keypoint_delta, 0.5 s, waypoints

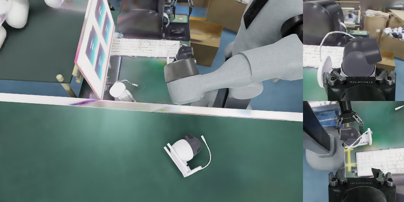R 160 720 867, 6 95 -30, -99 10 13, 71. L 177 878 726, -2 46 89, 100 -2 4, 87. Camera 947, 0 89 46, 100 0 0

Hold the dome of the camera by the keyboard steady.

R500500500495501500504500499 L500510500483501499516499501
